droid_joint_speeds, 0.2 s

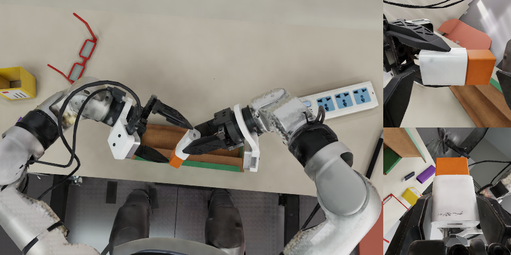R joints -110 -49 116 10 -67 -29 -69, 237 8 174, -41 83 -38, -68 1 74, 39. L joints -81 66 -96 13 -56 -58 -58, 230 34 170, -26 -90 -35, -66 43 -62, 81. Camera 132 -12 852, 19 3 -98, 14 -99 0

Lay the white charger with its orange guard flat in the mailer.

[0.00, 0.00, 0.00, 0.00, 0.00, 0.00, 0.00, 0.65, 0.00, -0.05, 0.00, -0.07, 0.15, 0.07, 0.19, 0.00]
